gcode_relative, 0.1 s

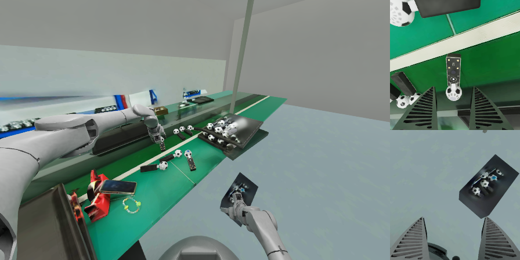R 424 -223 -232, 49 1 -87, 0 -100 -1, 119. L 778 309 108, 54 11 -83, -36 93 -11, 75. Base. Camera 44 23 621, 87 0 -50, 0 -100 0

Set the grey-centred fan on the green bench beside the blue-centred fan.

T2 G91 G1 X1.7 Y0.8 Z-1.1 A0.0 B0.0 C0.0 S76.7
